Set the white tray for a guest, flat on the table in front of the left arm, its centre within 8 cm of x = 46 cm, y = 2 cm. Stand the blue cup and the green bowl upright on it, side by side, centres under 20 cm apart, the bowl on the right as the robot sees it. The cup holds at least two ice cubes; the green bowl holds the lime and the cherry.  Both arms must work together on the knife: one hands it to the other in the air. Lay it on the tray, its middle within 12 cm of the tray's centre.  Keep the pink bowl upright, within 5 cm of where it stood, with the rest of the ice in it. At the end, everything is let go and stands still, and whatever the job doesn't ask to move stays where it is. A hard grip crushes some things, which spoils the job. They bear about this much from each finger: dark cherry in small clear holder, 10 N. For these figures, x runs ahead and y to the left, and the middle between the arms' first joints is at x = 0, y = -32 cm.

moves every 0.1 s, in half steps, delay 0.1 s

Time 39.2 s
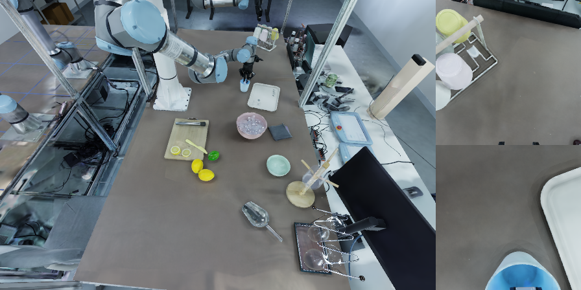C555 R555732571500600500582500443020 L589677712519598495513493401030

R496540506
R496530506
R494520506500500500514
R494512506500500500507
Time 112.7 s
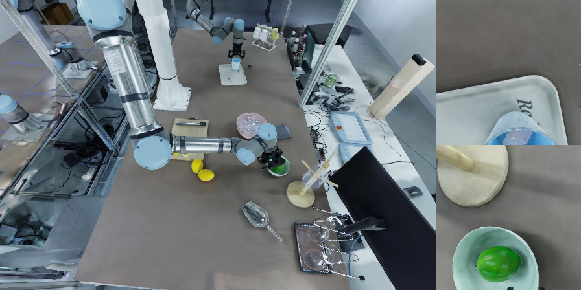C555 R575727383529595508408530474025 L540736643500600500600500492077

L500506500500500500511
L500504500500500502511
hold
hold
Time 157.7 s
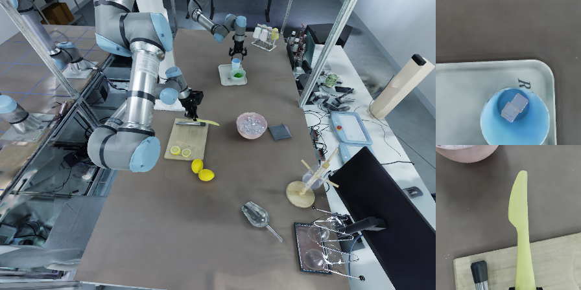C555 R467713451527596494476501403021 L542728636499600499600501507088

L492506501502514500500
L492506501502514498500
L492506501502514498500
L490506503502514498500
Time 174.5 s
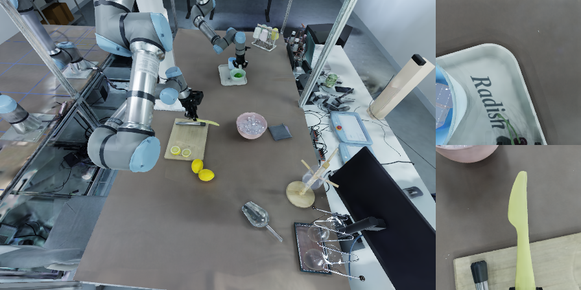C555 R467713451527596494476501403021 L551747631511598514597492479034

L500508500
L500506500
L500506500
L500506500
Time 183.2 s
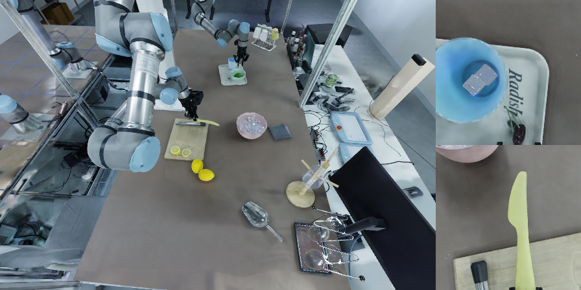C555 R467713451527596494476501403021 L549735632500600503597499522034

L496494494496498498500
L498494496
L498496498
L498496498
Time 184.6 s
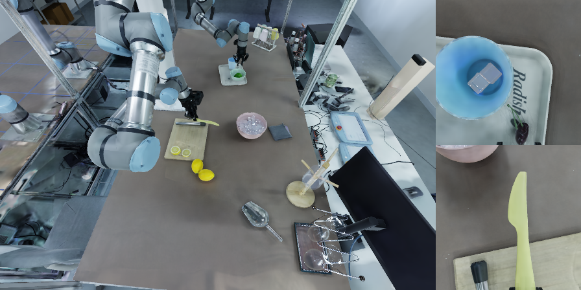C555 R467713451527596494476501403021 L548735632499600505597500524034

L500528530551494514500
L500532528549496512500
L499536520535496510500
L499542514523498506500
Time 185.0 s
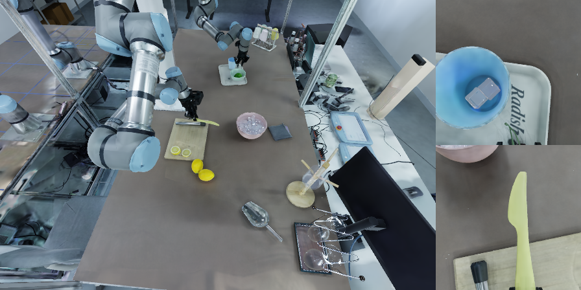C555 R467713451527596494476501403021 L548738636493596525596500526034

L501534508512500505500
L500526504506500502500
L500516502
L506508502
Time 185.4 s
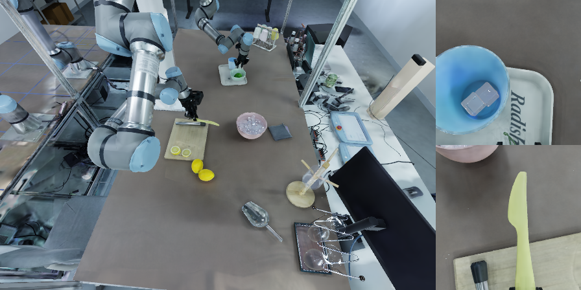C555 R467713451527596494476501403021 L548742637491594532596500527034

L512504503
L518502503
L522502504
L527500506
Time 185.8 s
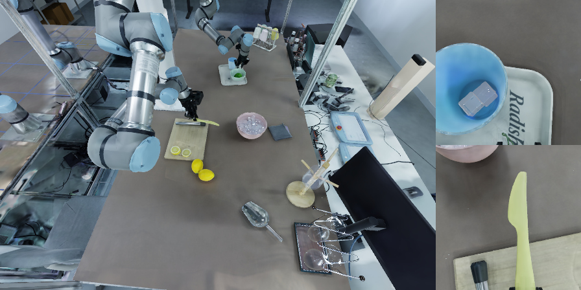C555 R467713451527596494476501403021 L549743637491594533596500527034

L527500506
L520500505
L514500503
L508484501
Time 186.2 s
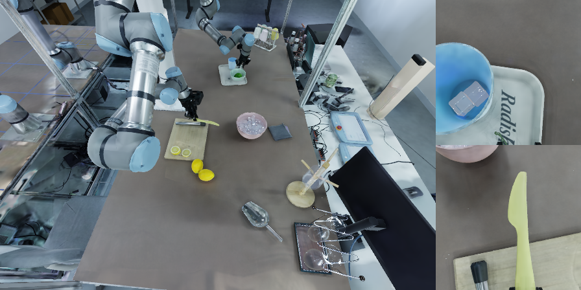C555 R467713451527596494476501403021 L551743638491594533596500527034

L504468500
L506462494492508501500
L507460485484516499500
L509470483478522500500
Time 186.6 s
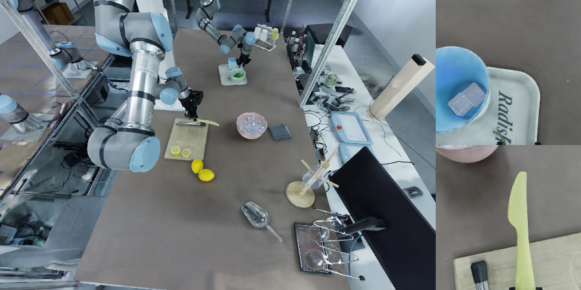C555 R467713451527596494476501403021 L552741638491594532597500526034

L511478483476524498500
L511486483476524498500
L511490483478522498500
L509492485480520497500
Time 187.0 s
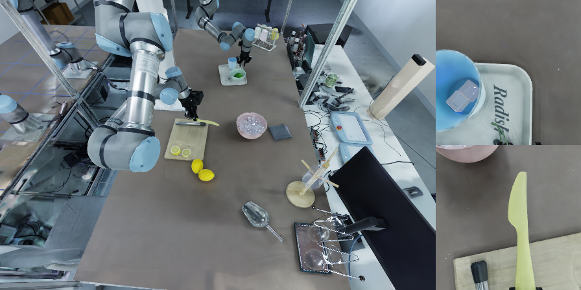C555 R467713451527596494476501403021 L554738636495597524599501517034

L509494485482518497500
L507494487482516497500
L507496487484516499500
L505496490486514499500
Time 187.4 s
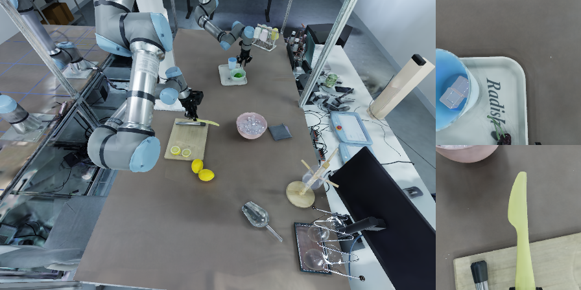C555 R467713451527596494476501403021 L555737634497599516600501509034

L505496490488514499500
L504498494490510499500
L504498494490510499500
L504498496490510499500
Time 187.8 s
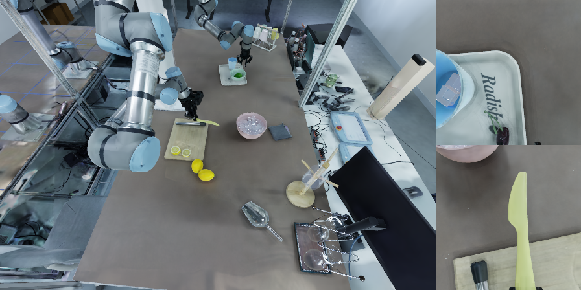C555 R467713451527596494476501403021 L556737632498599511600501503034

L504498496490510499500
L504498496490510499500
L504500496490508501500
L506500496490508501500
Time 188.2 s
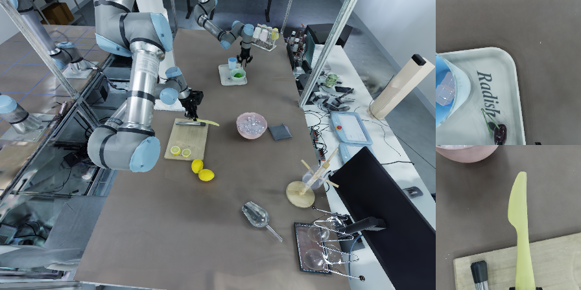C555 R467713451527596494476501403021 L556736631499600507600501499034

L506500496490508501500
L506498496490510499500
L504498496490510499500
L504498496494508498500
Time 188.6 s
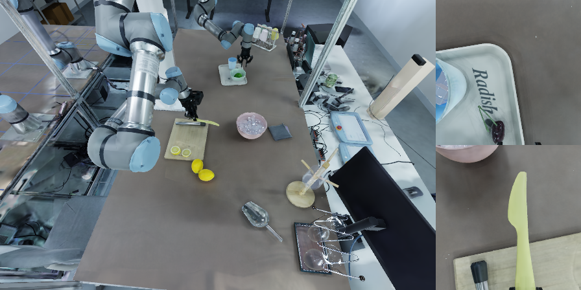C555 R467713451527596494476501403021 L557736631500600502600501495034

L502500498496504500500
hold
hold
hold
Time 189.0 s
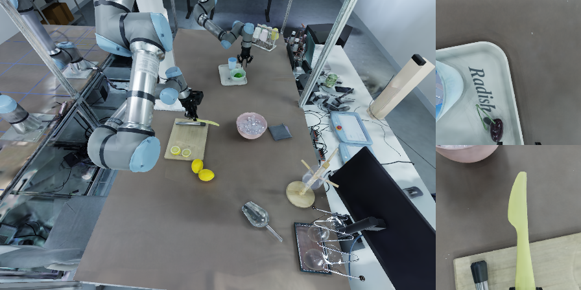C555 R467713451527596494476501403021 L557736630500600500600500492034

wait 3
L490504501504498500500
L478510502508494499500
L468516504512490499500
L460520503514488499500
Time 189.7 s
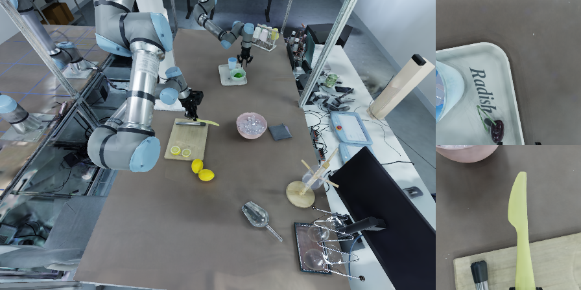C555 R467713451527596494476501403021 L556737630500600501600500493034

L462526505514488499500
L464528505514490499500
L468530504512490499500
L476526504510494499500
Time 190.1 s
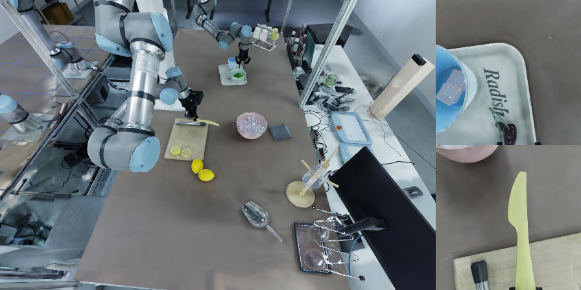C555 R467713451527596494476501403021 L552739631500600507600500498034

L484526503506496500500
L490526501
L496526500
L498528502
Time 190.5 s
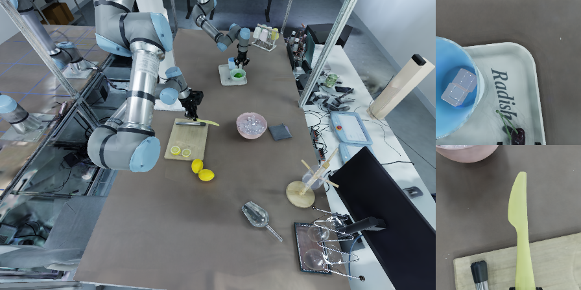C555 R467713451527596494476501403021 L550742631500600510600500500034

L498528500
L498524500
L498522498
L498522498
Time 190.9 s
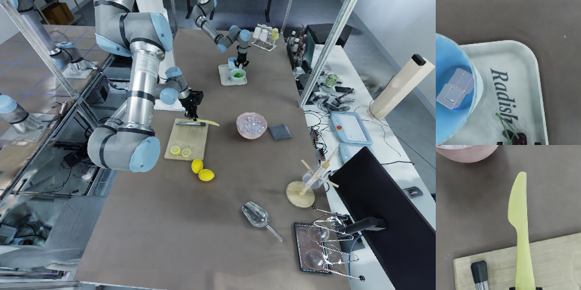C555 R467713451527596494476501403021 L550745631500599510600500500034

L498520498
L498518498
L498514500
L498510500
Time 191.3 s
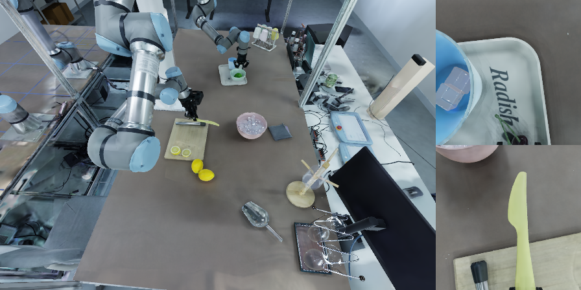C555 R467713451527596494476501403021 L550748631500599510600500500034

L498506500500500500495
L498504498500500500495
L498502498500500500495
hold
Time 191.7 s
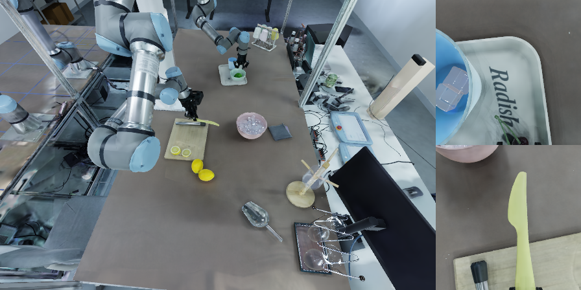C555 R467713451527596494476501403021 L550748631500600510600500500032

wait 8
L500502500
L498504500
L498506500
L496506500
L494506500
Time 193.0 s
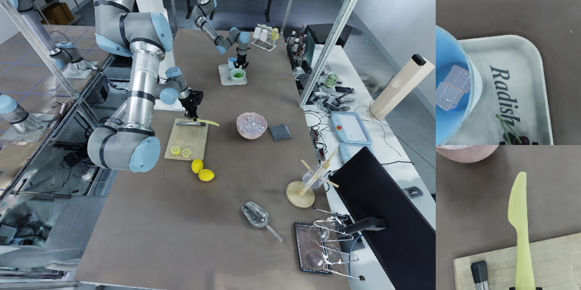C555 R467713451527596494476501403021 L550749631500600510600500500029

L492506503
L492506505
L492504503
L492502501
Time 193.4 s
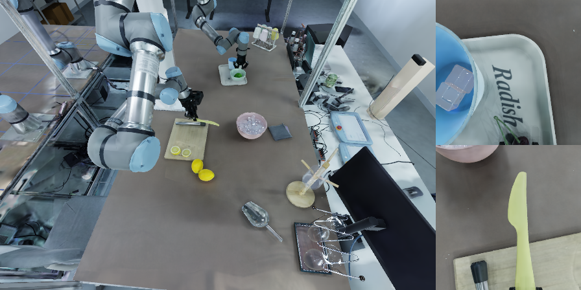C555 R467713451527596494476501403021 L549749631500599510600500500029

L492500501
L492500501
L492500501
L492500501
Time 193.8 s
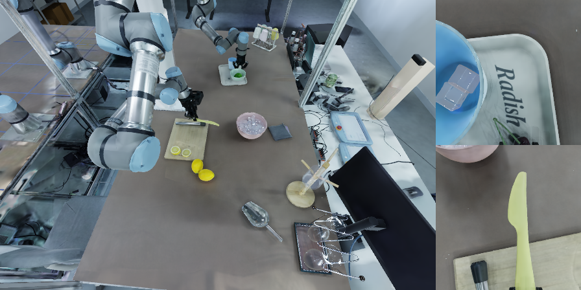C555 R467713451527596494476501403021 L548749631500600510600500500029

L490502503
L490502503
L492502503
L494502502
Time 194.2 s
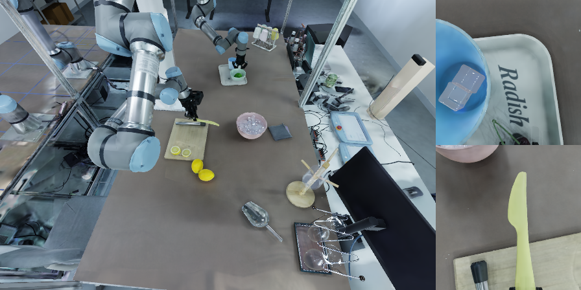C555 R467713451527596494476501403021 L547749631500600510600500500029

L498500500
L498500500
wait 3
L502500502
L506500502
L508500501
L510500501
L510500501
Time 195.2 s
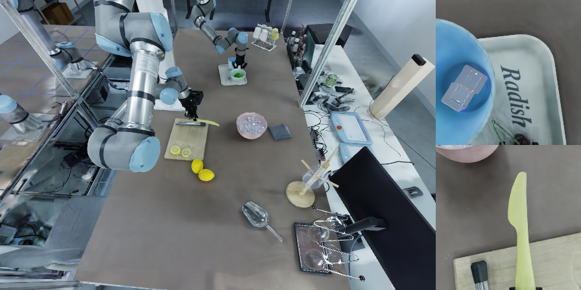C555 R467713451527596494476501403021 L547749631500599510600500500029

L510500499
L508500499
L510500499
L510500499
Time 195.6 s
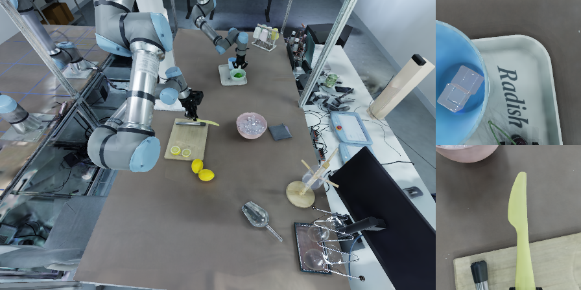C555 R467713451527596494476501403021 L548749631500599510600500501029

L510498499
L510498499
L510498499
L510498499
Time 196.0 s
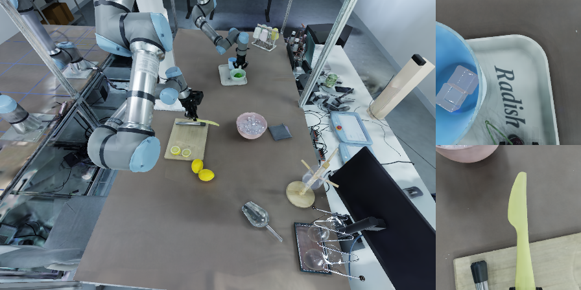C555 R467713451527596494476501403021 L549749631500599510600500500029

L510500499
L508500499
L506500500
L504498500
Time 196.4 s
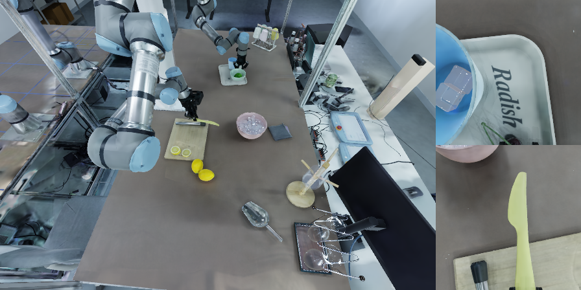C555 R467713451527596494476501403021 L549749631500599510600500501029

hold
hold
hold
hold
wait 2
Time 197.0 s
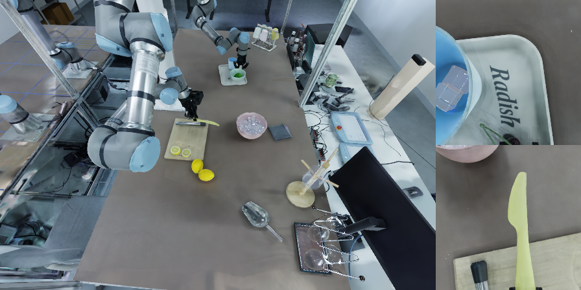C555 R467713451527596494476501403021 L550749631500599510600500500029

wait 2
L498502500
L496502500
L494502500
L492502501
L492502501
L490500499
L490500499
L492500499
L492502501
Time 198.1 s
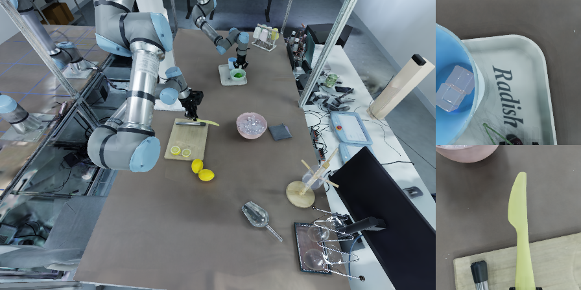C555 R467713451527596494476501403021 L549749631500600510600500500029

L494502500
L496502500502500500492
L498500500500500500492
L498500500500500500492
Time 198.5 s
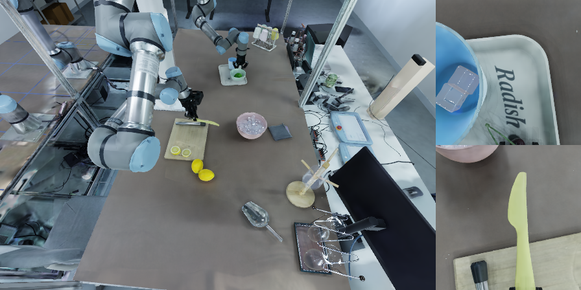C555 R467713451527596494476501403021 L548749631500599510600500500029

hold
hold
hold
hold
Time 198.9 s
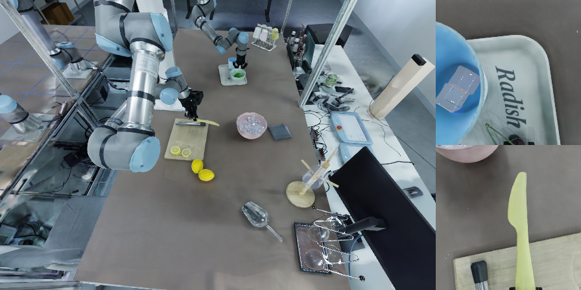C555 R467713451527596494476501403021 L548749631500599510600500500021

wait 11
L500500500500500500506
L500500500500500500506
L500500500500500500506
L500500500500500500506
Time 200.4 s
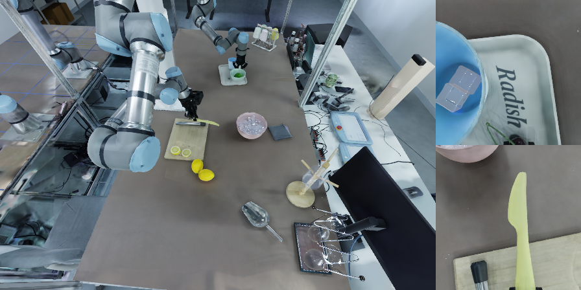C555 R467713451527596494476501403021 L548749631500600510600500500023

hold
hold
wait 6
L500500500500500500494
L500500500500500500494
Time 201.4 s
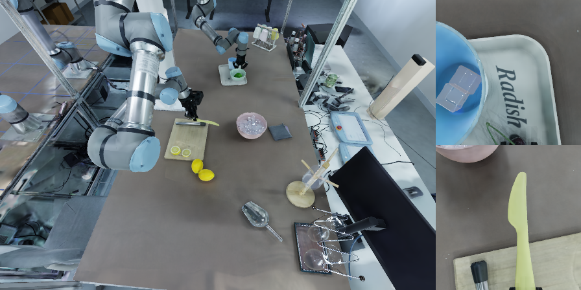C555 R467713451527596494476501403021 L548749631500600510600500500027

L500500500500500500494
hold
hold
hold
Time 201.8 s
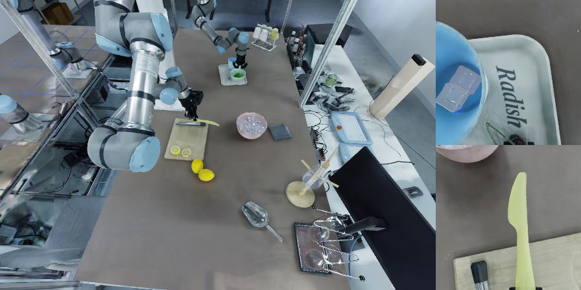C555 R467713451527596494476501403020 L548749631500600510600500500020

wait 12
L500500500500500500505
L500500500500500500505
L500500500500500500505
L500500500500500500505
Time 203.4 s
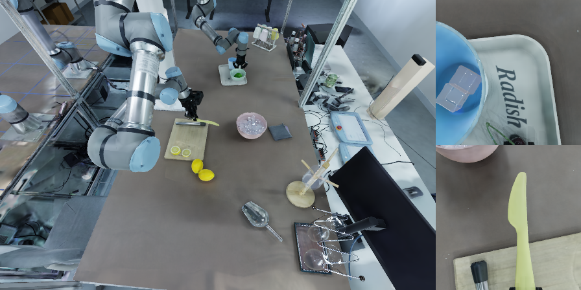C555 R467713451527596494476501403020 L548749631500600510600500500022

hold
hold
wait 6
L500500500500500500494
L500500500500500500494
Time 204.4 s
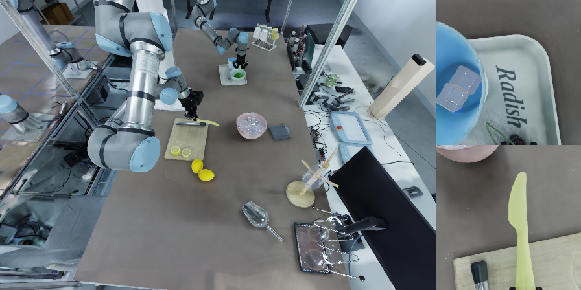C555 R467713451527596494476501403020 L548749631500600510600500500026

L500500500500500500494
hold
hold
hold
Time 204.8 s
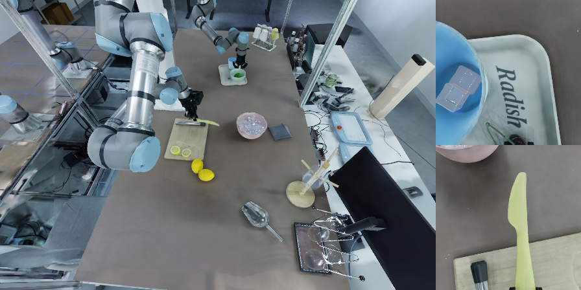C555 R467713451527596494476501403020 L548749631500600510600500500020

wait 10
L500500500500500500505
L500500500500500500505
L500500500500500500505
L500500500500500500505
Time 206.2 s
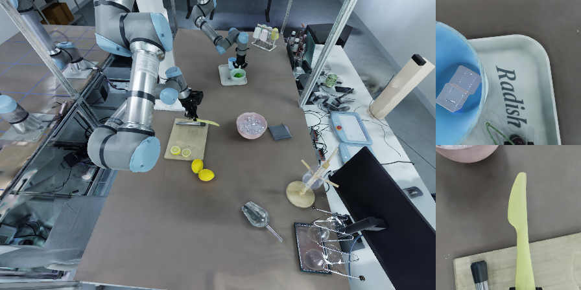C555 R467713451527596494476501403020 L548749631500600510600500500021

hold
hold
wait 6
L500500500500500500494
L500500500500500500494
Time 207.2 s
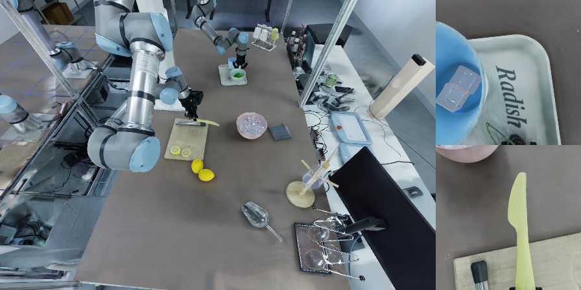C555 R467713451527596494476501403020 L548749631500600510600500500025

L500500500500500500494
hold
hold
hold
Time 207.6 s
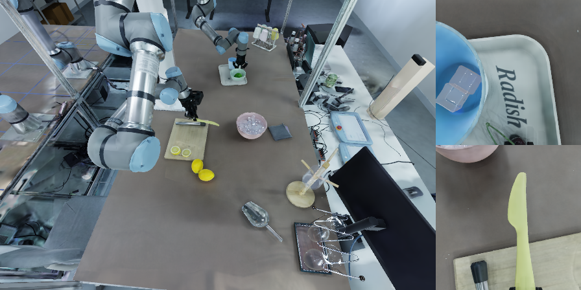C555 R467713451527596494476501403020 L548749631500600510600500500019

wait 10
L500500500500500500505
L500500500500500500505
L500500500500500500505
L500500500500500500505
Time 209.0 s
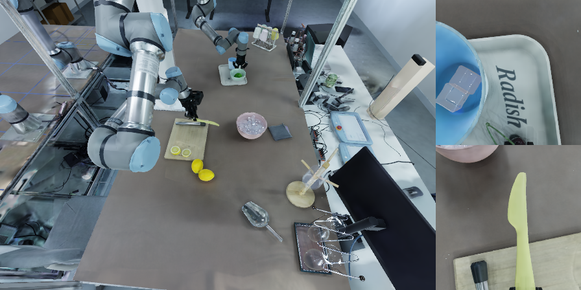C555 R467713451527596494476501403020 L548749631500600510600500500021

hold
hold
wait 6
L500500500500500500494
L500500500500500500494
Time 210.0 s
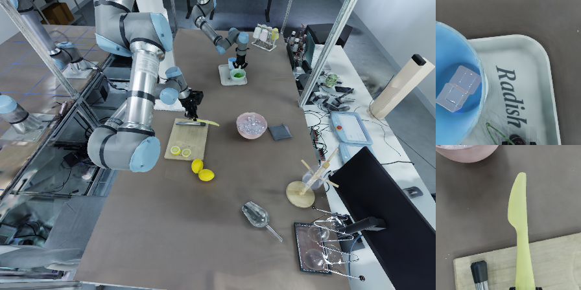C555 R467713451527596494476501403020 L548749631500600510600500500024

L500500500500500500494
hold
hold
hold
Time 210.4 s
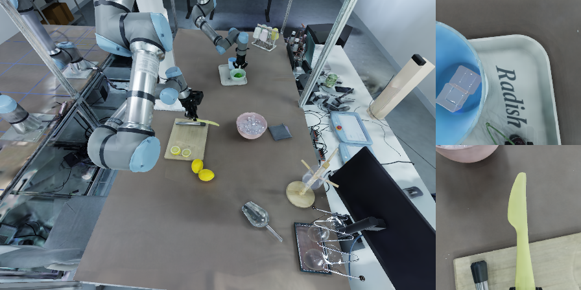C555 R467713451527596494476501403020 L548749631500600510600500500018

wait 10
L500496500
L500490500
L500486500
L500480500
L502484500
L502488500
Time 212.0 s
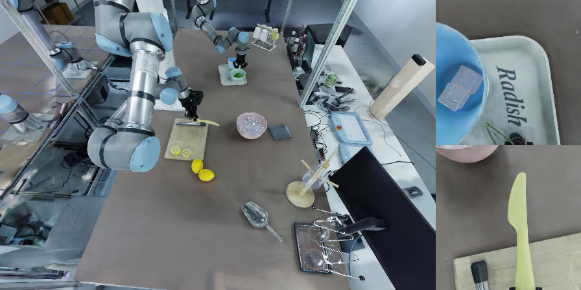C555 R467713451527596494476501403020 L548748631500599510600500500018

L502492500
L500496500
L500496500
hold
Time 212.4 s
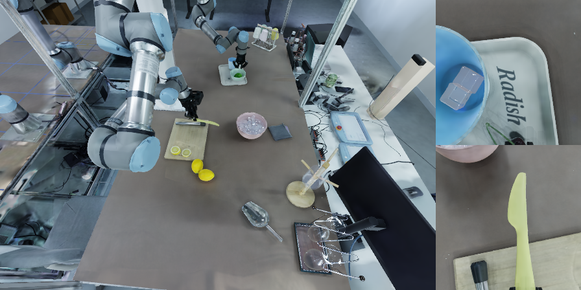C555 R467713451527596494476501403020 L548747631500599510600500500018

hold
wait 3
L500480500
L500460500
L500440500
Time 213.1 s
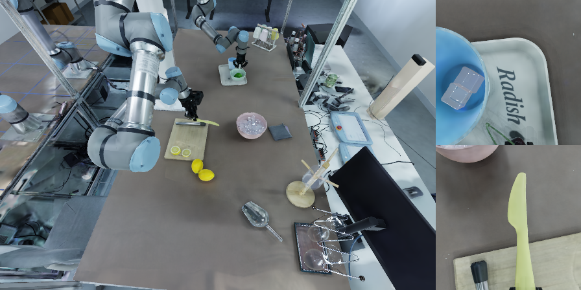C555 R467713451527596494476501403020 L548746631500600510600500500018

L500426500
L499422490
L497420482
L496438470
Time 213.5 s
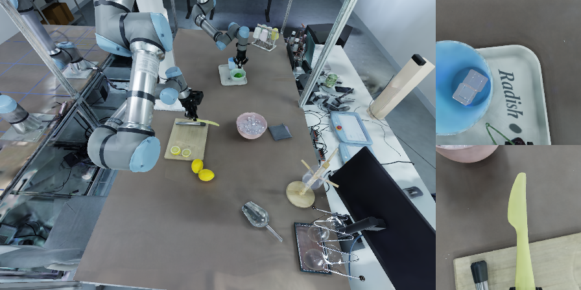C555 R467713451527596494476501403020 L548738631500599510600500500018

L495454460
L495468456
L495478454
L493486454
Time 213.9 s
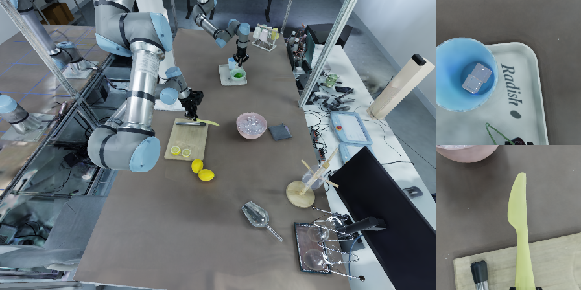C555 R467713451527596494476501403020 L548732627500599510600500501018

L493492456
L493494460
L493496464
L494496466
